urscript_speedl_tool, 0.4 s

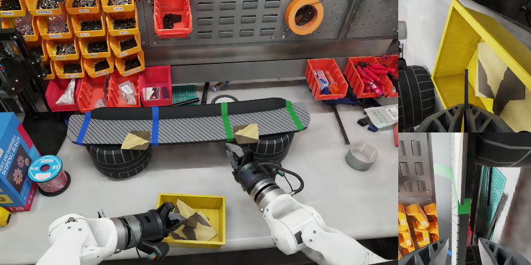R 78 697 539, -45 14 88, 6 99 -13, 26. L -44 760 363, 68 59 44, -50 81 -31, 0. Camera 849, 0 76 66, 100 0 0

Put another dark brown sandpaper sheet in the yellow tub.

speedl(in_tool([0.000, 0.000, 0.000, 0.00, 0.00, 0.00]), a=5) # right
rq_move(175) # right
speedl(in_tool([0.001, 0.006, 0.002, -0.01, 0.01, 0.00]), a=5) # left
rq_move(255) # left
